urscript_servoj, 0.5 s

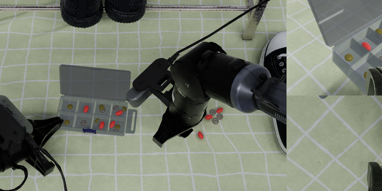R joints 39 106 -65 1 52 -8, 261 -87 44, -1 0 -100, 73 -68 0, 12. L joints -6 112 -10 40 -70 5, 270 144 31, 61 -65 -45, -72 -69 1, 0. Camera 12 -1 714, 42 -3 -91, -1 -100 2
servoj([0.6726, 1.8548, -1.1296, 0.0131, 0.9073, -0.1394]) # right
rq_move(224) # right
servoj([-0.1079, 1.9555, -0.1805, 0.6911, -1.2213, 0.0810]) # left
rq_move(255) # left

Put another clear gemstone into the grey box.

servoj([0.8345, 1.9862, -1.4182, -0.0302, 1.0288, 0.4820]) # right
rq_move(255) # right
servoj([-0.1147, 1.9727, -0.1879, 0.6696, -1.2122, 0.0863]) # left
